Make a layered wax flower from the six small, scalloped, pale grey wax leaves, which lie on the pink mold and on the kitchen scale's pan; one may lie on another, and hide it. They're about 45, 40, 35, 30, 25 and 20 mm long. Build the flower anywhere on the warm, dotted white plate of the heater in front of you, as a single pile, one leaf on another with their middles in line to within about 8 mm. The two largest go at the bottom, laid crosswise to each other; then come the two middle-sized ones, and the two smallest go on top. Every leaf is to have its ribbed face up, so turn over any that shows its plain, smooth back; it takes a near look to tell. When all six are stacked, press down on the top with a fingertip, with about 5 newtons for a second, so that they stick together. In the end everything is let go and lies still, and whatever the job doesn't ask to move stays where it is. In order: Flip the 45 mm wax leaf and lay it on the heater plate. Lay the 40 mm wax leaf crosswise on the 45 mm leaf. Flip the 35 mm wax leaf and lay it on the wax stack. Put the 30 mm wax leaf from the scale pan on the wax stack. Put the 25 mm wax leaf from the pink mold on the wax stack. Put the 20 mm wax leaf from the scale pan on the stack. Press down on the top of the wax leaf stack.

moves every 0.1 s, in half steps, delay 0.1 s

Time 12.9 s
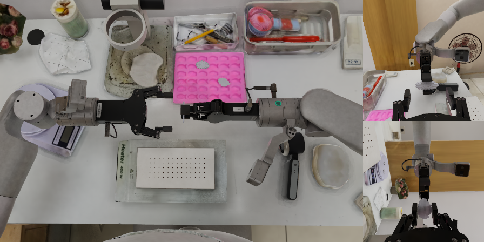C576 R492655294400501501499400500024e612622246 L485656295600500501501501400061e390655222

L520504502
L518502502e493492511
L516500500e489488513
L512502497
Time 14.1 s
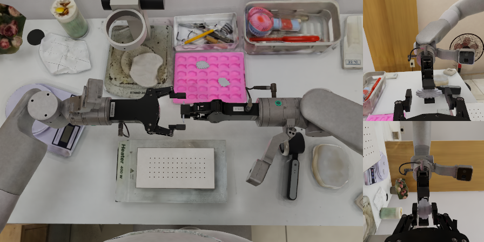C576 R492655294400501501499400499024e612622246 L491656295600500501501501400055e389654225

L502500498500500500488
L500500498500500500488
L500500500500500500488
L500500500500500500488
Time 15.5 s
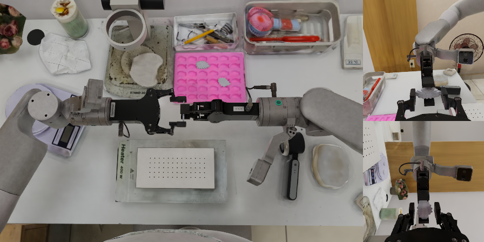C576 R492655294400501500499400499034e612621246 L491656295600500501501501400043e389654225

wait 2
R520500500
R540500500
R551510509499502486514
R553516513499502472514
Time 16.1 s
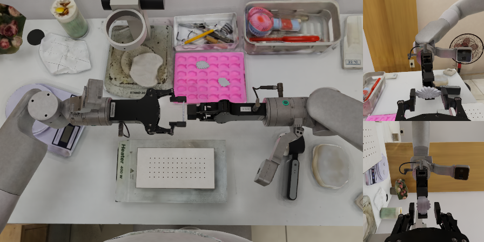C576 R497656294400502500498400500036e613620245 L491656295600500501501501400043e389654225

R536522528501502464510 L498504496501502506500
R520530540502502462500 L499506492503504512500e481476512
R506536547502500462500 L497506486508508523500e472464517
R499542552502500462500 L496508482509510531500
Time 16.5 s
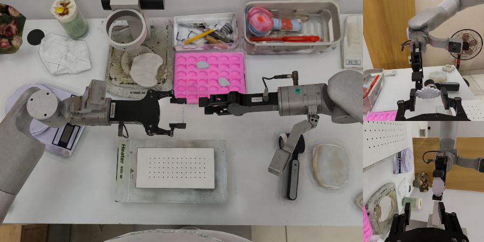C576 R503662300404528501472404501047e615615244 L491657294600506499499502400043e387651226

R495544552501500464500 L496508480511510535500
R495546552502500462500 L496510478511510535500
R495546550500500462500 L496508478511510535500
R493544550499500464500e461504554 L494508477511512535500
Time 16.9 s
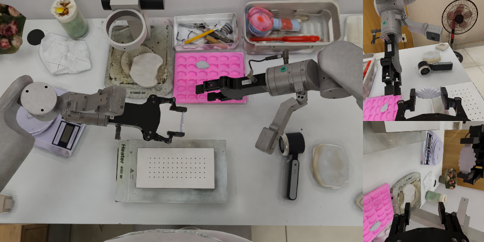C576 R503672311416553501447415502047e610614254 L490660290595531494491507401043e382645230

R495546552502498462500e454504556 L494506477513512535500
R493544552499498464500 L496508480513510535500
R491544551500500462500 L496508478511512535500
R493546552502500462500 L496506478511512535500e496462546
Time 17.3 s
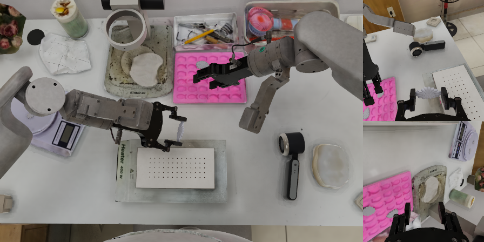C576 R503682321434575501425434502047e600614265 L489663286583556491482510402043e381640237

R493546550500498462500 L498506478511512535500e499458550
R493546552500500462500 L494508479512512537500
R491544551502500462500 L496506478511512535500
R493546550500500462500 L498506478511512535500
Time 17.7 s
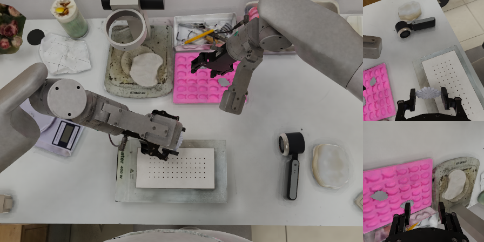C576 R503692332457590501410457503047e586612277 L488666281564576490472510405043e382633247

R493548550500498462500 L498506478511512535500e518448564
R492544545499498464500 L498504478511512531500e518438562
R491528527500500478500e426516519 L497502490508508521500
R492526519500500482500e437518510 L497504490506508519500
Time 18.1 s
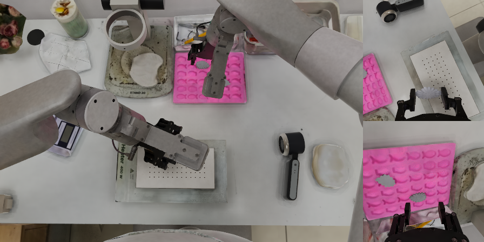C576 R502701341481598501402481503047e566612285 L487668277544589491464509407043e386624258

R500532516498500480500 L497506488506506523500
R495530514498498480500 L499504486506508521500e524446542
R495522508499500486500 L499502492505506513500e513446529
R498520502499500490500 L494506497508506521500
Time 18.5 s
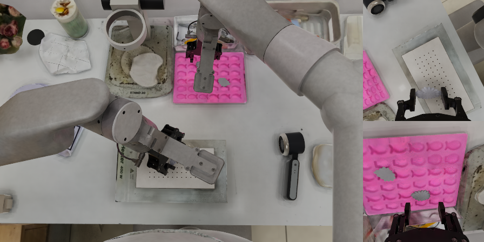C576 R502705345494600501400494503047e554615286 L487669275532595493459507409043e391617266

R502520500499500490500 L495510491507508527500
R502520498499500490500 L499508490506508523500
R500512498 L498508496506506519500e539444534
R502506498 L498510498506506521500e543438532
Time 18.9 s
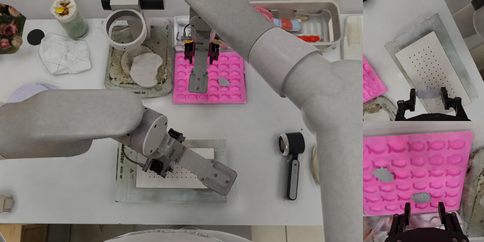C576 R502708346500600501400500503047e548617286 L486671273516599496454504411043e398609273

R504504498 L494510503508506523500
R504504498 L496508500504506518500
R504504498 L498508500505506515500
R504504498e500490502 L498504500503502508500e521470508
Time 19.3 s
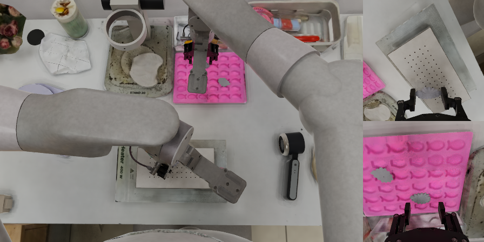C576 R501709346500600500400500503047e547617286 L485673273503600500450501413043e406600279

R502502498e502490502 Le508478503
R502496504 L498498504
hold
hold
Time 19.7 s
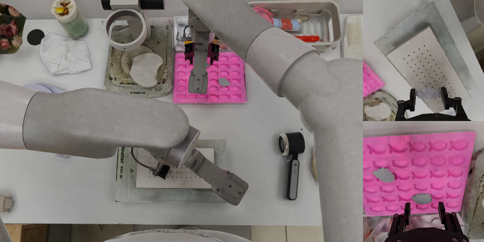C576 R502709346501600501400501503047e547616286 L485673273500600501450501413043e408597280

hold
hold
hold
hold
